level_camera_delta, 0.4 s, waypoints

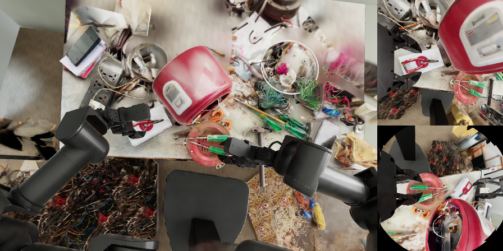R 129 842 47, -48 87 14, 28 -1 96, 33. L -189 851 153, 29 95 11, 19 5 -98, 64. Camera 975, 0 99 17, 100 0 0

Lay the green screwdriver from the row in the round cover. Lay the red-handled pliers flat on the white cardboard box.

done
